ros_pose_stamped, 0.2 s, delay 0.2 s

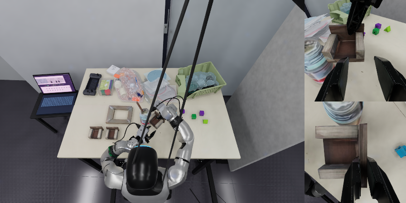R 365 -80 157, 25 29 -92, 74 -68 -1, 9. L 278 -26 163, 70 -66 -29, -69 -73 0, 37. Camera -97 -40 1034, 55 1 -84, 0 -100 -1
right_pose: {position: {x: 0.3650, y: -0.0797, z: 0.1572}, orientation: {x: -0.898, y: -0.394, z: -0.178, w: 0.082}}
right_gripper: {position: 0.0091}
left_pose: {position: {x: 0.2776, y: -0.0258, z: 0.1632}, orientation: {x: 0.748, y: -0.296, z: 0.551, w: 0.220}}
left_gripper: {position: 0.0368}

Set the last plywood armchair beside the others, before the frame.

right_pose: {position: {x: 0.3689, y: -0.0723, z: 0.1707}, orientation: {x: -0.893, y: -0.395, z: -0.196, w: 0.086}}
right_gripper: {position: 0.0055}
left_pose: {position: {x: 0.2779, y: -0.0253, z: 0.1631}, orientation: {x: 0.749, y: -0.294, z: 0.551, w: 0.219}}
left_gripper: {position: 0.0381}
